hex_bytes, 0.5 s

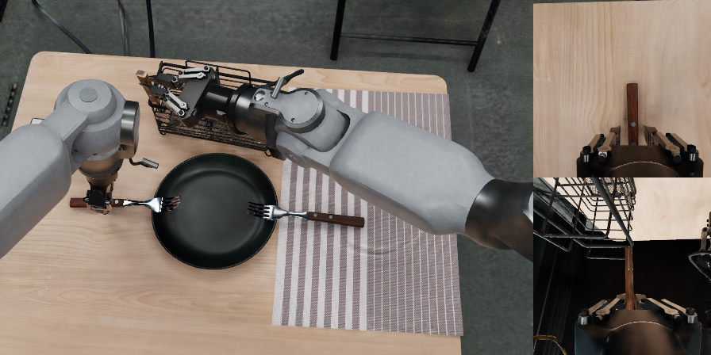R -184 828 551, -84 30 46, -44 13 -89, 11. L -273 1007 426, -16 99 1, 7 0 100, 31. Camera 1030, 0 90 43, 100 0 0

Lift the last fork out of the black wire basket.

4946C2634800800800FFF800800800800800800A17
